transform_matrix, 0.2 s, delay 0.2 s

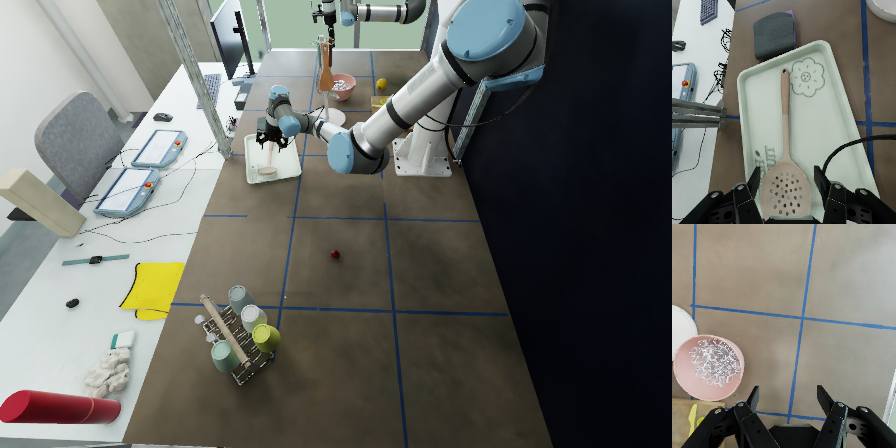R 455 -757 220, -10 1 -100, 9 -100 -2, 88. L 731 66 102, 31 -9 -95, -95 -6 -30, 76. Camera 388 1139 999, 2 -58 -81, -100 -2 -1
right matrix: 0.991 0.094 -0.096 0.455 0.096 -0.995 0.013 -0.757 -0.094 -0.022 -0.995 0.220; gripper: 0.088
left matrix: 0.026 -0.951 0.308 0.731 -0.995 -0.055 -0.087 0.066 0.099 -0.304 -0.947 0.102; gripper: 0.076

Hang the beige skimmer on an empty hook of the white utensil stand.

left matrix: 0.029 -0.957 0.288 0.740 -0.996 -0.052 -0.073 0.062 0.085 -0.285 -0.955 0.072; gripper: 0.044
